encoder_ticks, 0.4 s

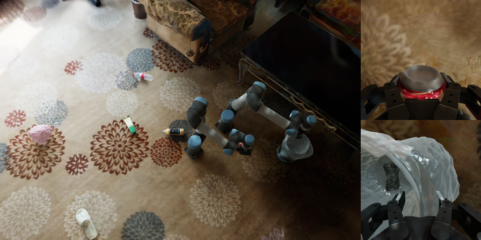R joints -341 -70 83 -102 -90 -193, -545 -540 242, 0 0 -100, 53 -85 0, 50. L joints 19 -99 119 -109 -89 70, -338 -53 210, 1 0 -100, 77 63 0, 57. Camera -600 867 2345, 36 -29 -89, -64 -77 0
-1827,1247,2987,887,1022,-146,50,2266,923,3396,802,1030,2840,57

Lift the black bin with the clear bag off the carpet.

-1827,1247,2987,887,1022,-146,50,2267,893,3305,922,1030,2840,17
